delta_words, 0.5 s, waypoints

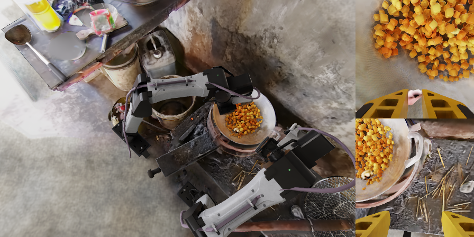R 313 596 122, 33 87 36, 75 -1 -66, 48. L 213 712 336, 37 92 9, 18 3 -98, 11. Camera 907, 0 93 37, 100 0 0

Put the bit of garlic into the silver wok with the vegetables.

R right 0 tipaway 0 open 1 L right 31 down 35 near 13 tipnear 1 cw 3 tipright 2 open 18
